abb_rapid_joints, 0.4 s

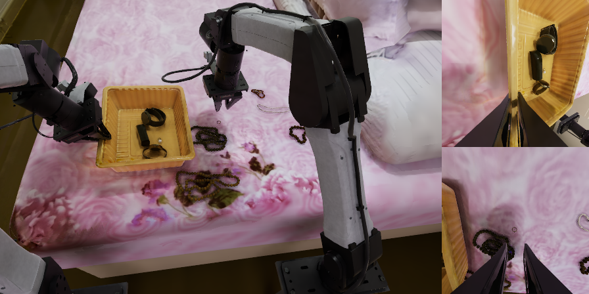R joints 21 131 113 -67 1 10, 438 -87 70, 10 3 -100, 18 -98 -1, 28. L joints 4 100 67 -47 23 -5, 346 206 79, 18 -39 -90, 7 -91 40, 11. Camera -69 21 561, 59 -14 -79, -14 -99 7
T_ROB_R: MoveAbsJ [20.7,130.7,113.1,-66.8,0.7,10.2], vmax, fine, tool0;
T_ROB_R: g_MoveTo 27.7;
T_ROB_L: MoveAbsJ [3.7,99.9,66.8,-47.0,23.3,-4.6], vmax, fine, tool0;
T_ROB_L: g_MoveTo 11.2;

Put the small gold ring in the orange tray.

T_ROB_R: MoveAbsJ [20.7,133.1,113.8,-67.0,0.5,8.4], vmax, fine, tool0;
T_ROB_R: g_MoveTo 28.2;
T_ROB_L: g_MoveTo 7.3;
